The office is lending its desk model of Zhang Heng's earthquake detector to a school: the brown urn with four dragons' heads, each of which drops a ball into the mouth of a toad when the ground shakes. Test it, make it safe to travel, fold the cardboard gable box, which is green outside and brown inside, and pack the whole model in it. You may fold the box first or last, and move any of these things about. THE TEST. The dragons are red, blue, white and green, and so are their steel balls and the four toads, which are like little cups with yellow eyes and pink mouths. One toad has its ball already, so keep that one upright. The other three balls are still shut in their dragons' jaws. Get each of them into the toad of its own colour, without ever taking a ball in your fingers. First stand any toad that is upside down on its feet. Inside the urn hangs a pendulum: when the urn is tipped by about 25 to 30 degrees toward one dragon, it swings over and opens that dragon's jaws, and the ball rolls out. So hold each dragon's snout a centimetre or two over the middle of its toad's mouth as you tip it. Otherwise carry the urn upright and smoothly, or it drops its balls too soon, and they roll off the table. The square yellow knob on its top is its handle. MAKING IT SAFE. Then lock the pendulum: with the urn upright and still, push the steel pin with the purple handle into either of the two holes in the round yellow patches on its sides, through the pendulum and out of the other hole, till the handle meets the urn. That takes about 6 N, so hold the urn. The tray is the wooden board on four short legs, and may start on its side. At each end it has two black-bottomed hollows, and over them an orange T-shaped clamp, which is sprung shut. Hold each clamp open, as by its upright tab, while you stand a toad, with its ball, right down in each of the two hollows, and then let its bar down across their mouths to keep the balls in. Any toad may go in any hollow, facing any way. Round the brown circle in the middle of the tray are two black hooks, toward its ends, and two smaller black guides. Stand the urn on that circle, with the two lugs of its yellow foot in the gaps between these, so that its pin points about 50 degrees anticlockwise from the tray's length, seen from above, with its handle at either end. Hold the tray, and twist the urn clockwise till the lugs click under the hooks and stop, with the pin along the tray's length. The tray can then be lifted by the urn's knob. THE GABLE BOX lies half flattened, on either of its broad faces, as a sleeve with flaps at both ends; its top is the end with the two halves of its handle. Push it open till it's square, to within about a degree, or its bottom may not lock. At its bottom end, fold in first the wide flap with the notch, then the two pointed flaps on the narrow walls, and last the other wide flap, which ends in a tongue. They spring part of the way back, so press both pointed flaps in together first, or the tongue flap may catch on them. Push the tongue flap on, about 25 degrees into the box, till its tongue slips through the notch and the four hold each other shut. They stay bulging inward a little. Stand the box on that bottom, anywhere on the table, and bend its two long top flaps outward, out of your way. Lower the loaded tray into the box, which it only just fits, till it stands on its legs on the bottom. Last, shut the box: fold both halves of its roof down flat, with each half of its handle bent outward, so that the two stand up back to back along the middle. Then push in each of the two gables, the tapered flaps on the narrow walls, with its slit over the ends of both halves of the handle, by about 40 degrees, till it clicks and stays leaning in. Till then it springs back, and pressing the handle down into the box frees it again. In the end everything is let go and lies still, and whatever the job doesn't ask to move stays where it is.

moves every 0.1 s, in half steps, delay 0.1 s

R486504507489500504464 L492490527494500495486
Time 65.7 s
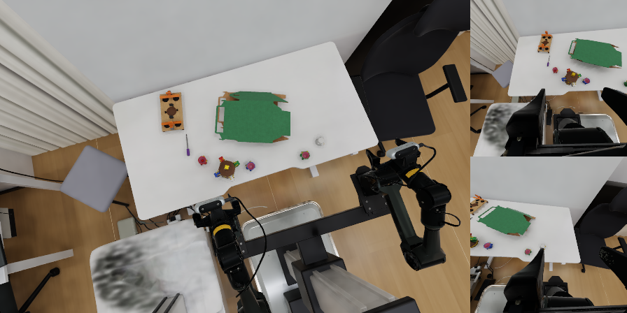C578 R627724303476561576593492536100 L482721254469571563593509536100

R474510514479498508464 L482482553487498490486
R465512519473498510479 L475472572486498487493
R463510523473500512500 L477476584488498488500
R462508524474500512500 L479484589487498490500
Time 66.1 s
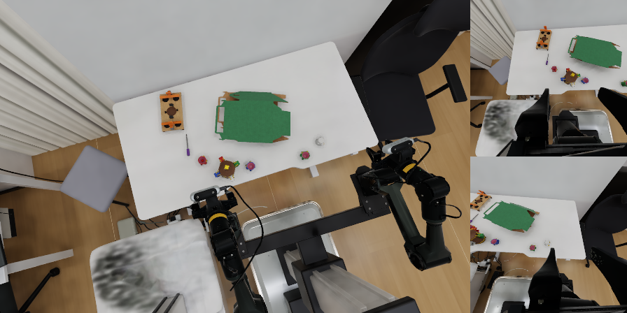C578 R623726304473569567592499538065 L479719262473577557593507535087

R461508526474502514500 L481492593487498490500
R475502521484502510500 L490494566492498494500
R475502521484504510500 L492504565492498494500
R473504525481504513500 L493512572490498493500
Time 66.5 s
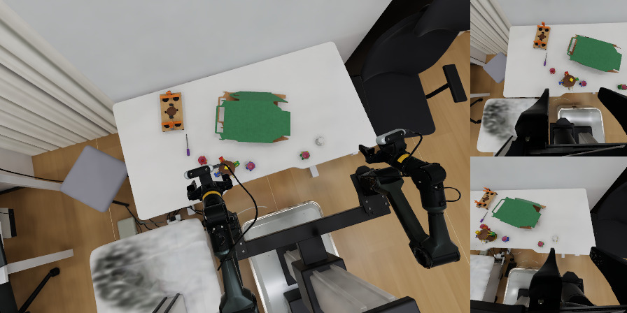C578 R618728306469576557592510538065 L476718274477583551593504536087

R468508527478506514500 L493516583488500492500
R466510531475506515500 L511532576487506494500
R466512531474508514500 L528546564485512493500
R469512530475508515500 L536552552485514493500
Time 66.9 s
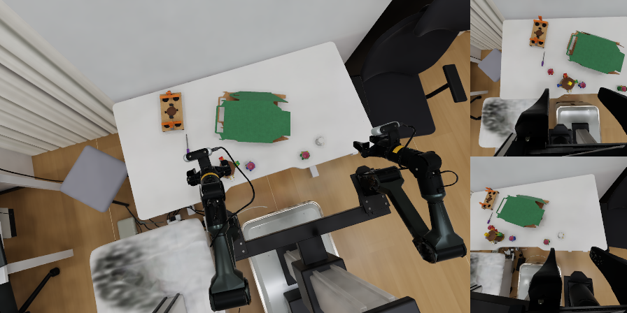C578 R613730308465581546592521533065 L476722286481588544594504534087

R471514530475508515500 L541556545483516494500
R471516530475508515500 L545562541482518496500
R471518530476510513500 L549564538479518497500
R475520530478512514500 L549566536481516498500
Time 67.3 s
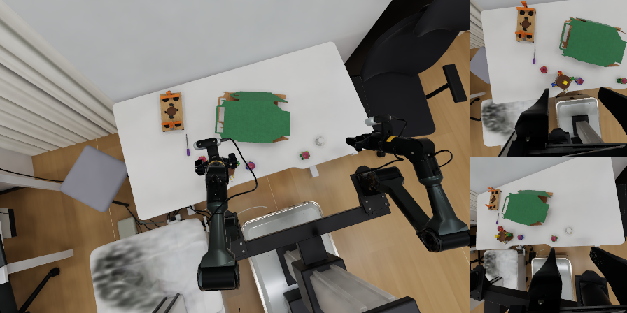C578 R608733311460585534591533525065 L483732293488593535597504524087

R477522531478514514500 L550568534481514498500
R479522530476514513500 L549564538483512499500
R487526527477518511500 L550562539485512500500
R495530524478520510500 L551562541487512499500
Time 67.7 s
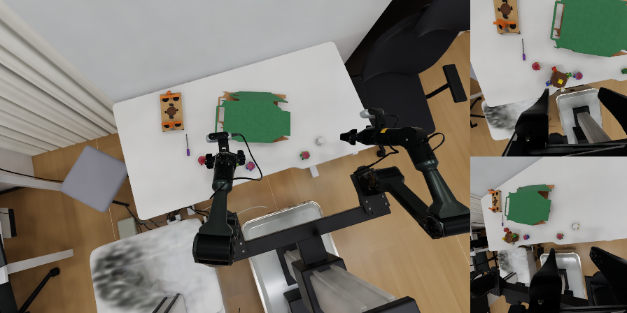C578 R604737315456587525590541513065 L491744298491597524599505515087

R500532520478522510500 L550562539489512499500
R501536516478524510500 L550564539489510499500
R503540512476524509500 L550564539491510500500
R504542511476524509500 L550564539491508500500
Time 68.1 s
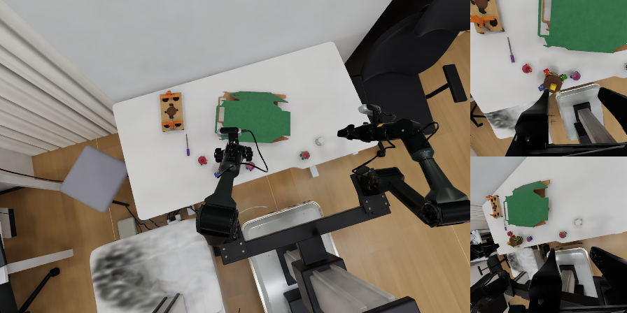C578 R603741318454587519588547498065 L498755304493598517600506507087

R507542510476524509500 L552564540494508499500
R507542510474524508500 L553566538494506499500
R505540509474522508500 L551564537496506500500
R505540509474524508500 L551566537498506499500
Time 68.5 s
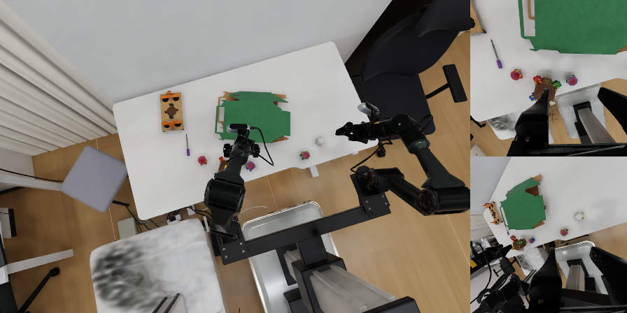C578 R603746319453587513585549482065 L506766310493599512600506503087

R506542507474524508500 L551566537
R506542507476524509500 L552564535499504497500
R506542507474524508500 L554566536
R506542507474524508500 L554566536502504496500
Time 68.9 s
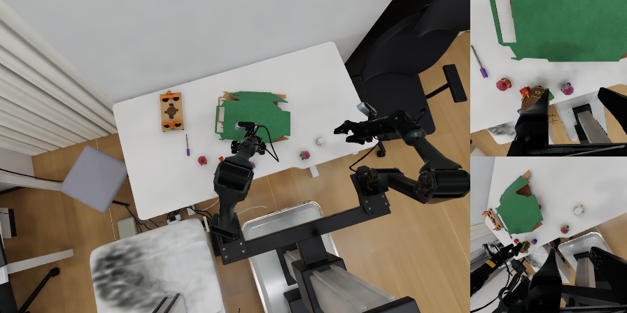C578 R603752321450586507580549465065 L514777316494599511600506500087

R506540507474522508500 L554566536
R507546508472528509500 L537544524
R507554508467530509500 L521522512
R507560510465534508500 L509506504
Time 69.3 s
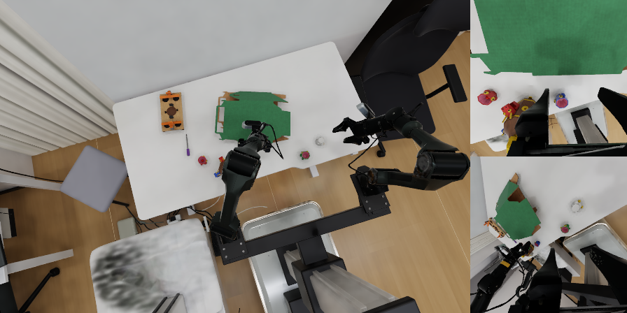C578 R604758323447585501572546448065 L521786320495599511600505499087

R507562510465534508500 L505504503
R508562512465536508500 L507504503
R509564515465538508500 L505502503
R509566519466538506500 L505502503
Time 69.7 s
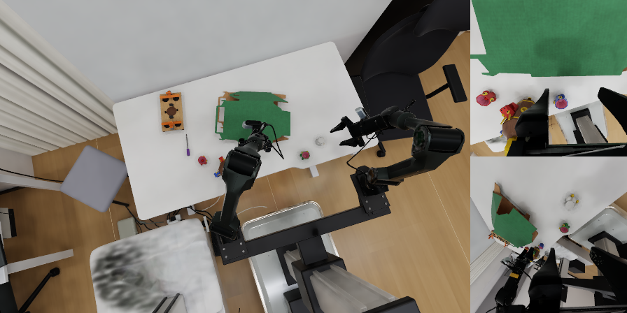C578 R604768325443582494559536428065 L521786321496599512600505499087

R510568520469538505500
R510572520470538504500
R510576520468540503500
R510580520471538500500
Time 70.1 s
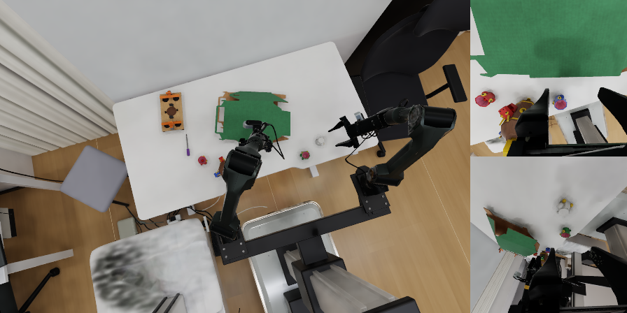C578 R606779329439579492542523412065 L521786321496599512600505499087

R510574520474536499500
R510562516478530499500
R509552513483524499500
R507544510487520499500
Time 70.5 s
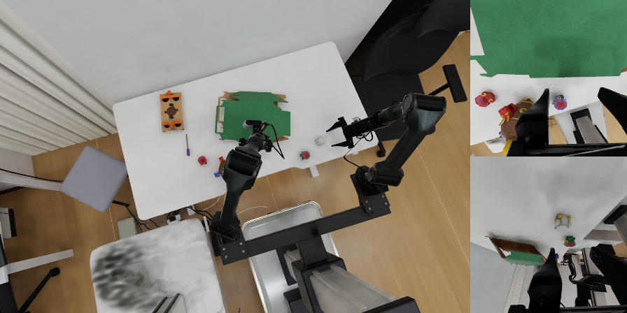C578 R607790332439579492526510404065 L522786321496599512600505499087

R506536507490516498500
R506530507490514498500
R505526504492512498500
R503524503492510498500
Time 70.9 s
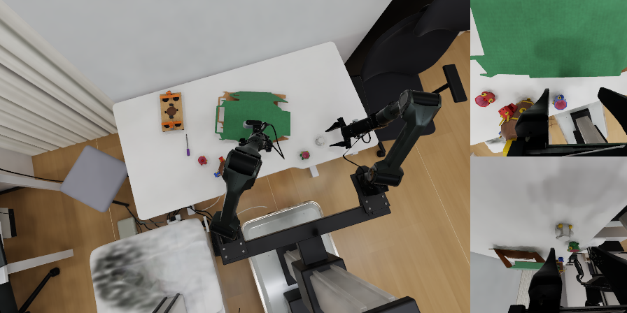C578 R608796334439579493518505402065 L522786321496599512600505499087

R504522502494510499500
R504522502494510499500
R502520501494508499500
R502514501496506500500
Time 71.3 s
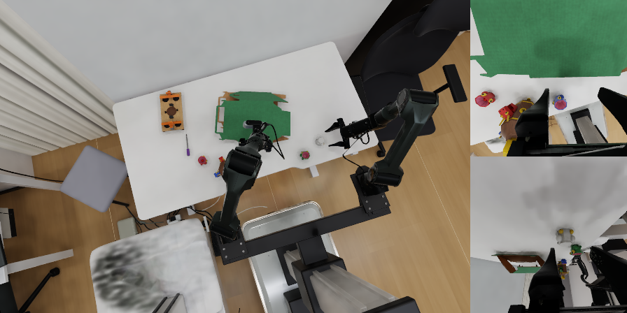C578 R608799335440580493514502401065 L522786321496599512600505499087

R502510501
R501506498
R501506498
R502504496
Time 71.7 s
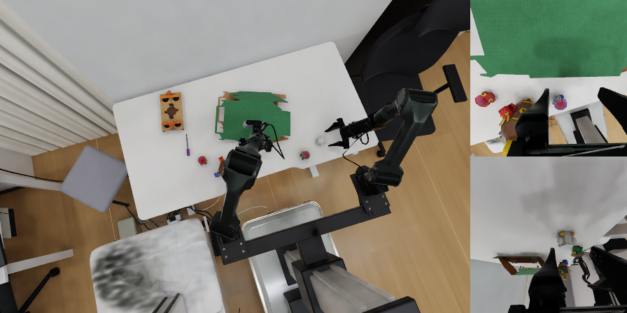C578 R608800336440580494512502401065 L522786321496599512600505499087

R502504496
hold
hold
hold
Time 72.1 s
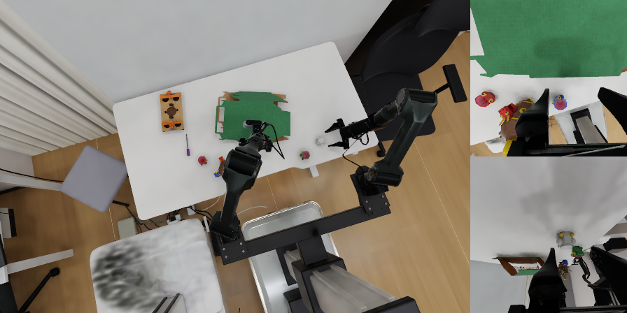C578 R608801335440580493512501401065 L522786321496599512600505499087

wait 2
R480524500500506500500 L504522506
R463548498499514502500 L509544515
R468544498500510500500 L507538514
R473536501 L505522522501504498500
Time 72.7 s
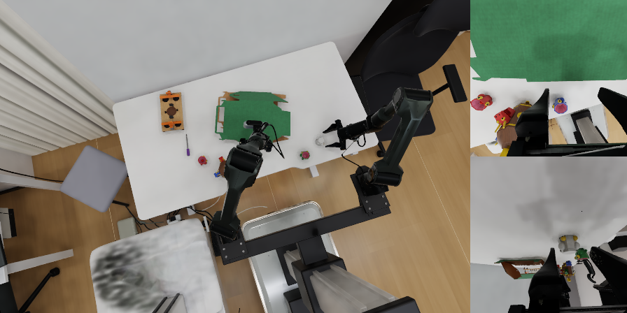C578 R606805336439579496506500400065 L522790322495599511600505498087

R477528498503500499500 L504508530503508499500
R484520497 L496502538503508499500
R490510498 L489500534
R494502499501496498475 L480500533
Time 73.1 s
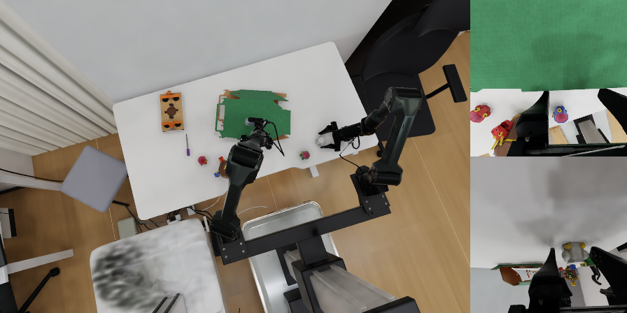C578 R603810336439579498503500400065 L523792327496599513600504495087

R496500498500496500475 L479500532
R497500497500496500487 L479500532
R497500497500496500494 L479498530
R497488497503486497494 L485498519
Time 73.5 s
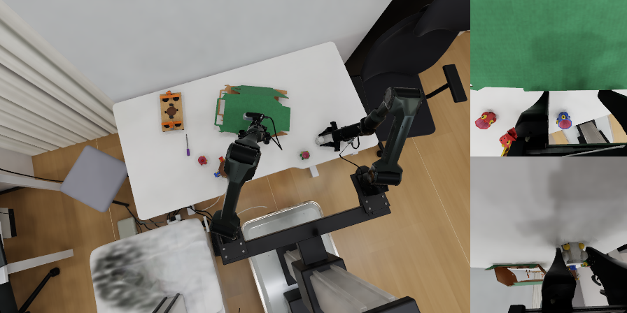C578 R603810336439579498503500400045 L521793333496599513600504494087

R499476497508478493494 L488500508
R501478498513468491504 L491478487
R500484500517462488500 L493456472
R501492498517458488500 L491438463
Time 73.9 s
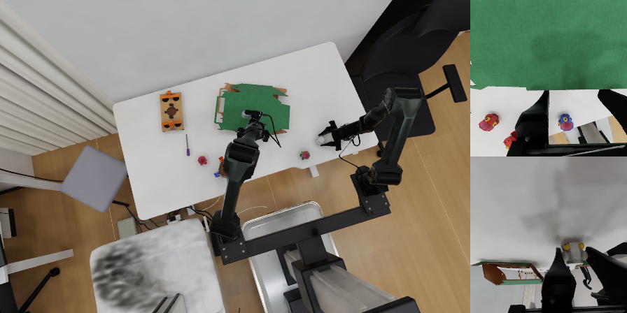C578 R602808335443582494516504401045 L519791334496599513600504494087

R502494501517458488500 L493432462
R501494503513468491500 L496448470
R502494505515468491500 L498470479
R502494505516464490500 L500486487
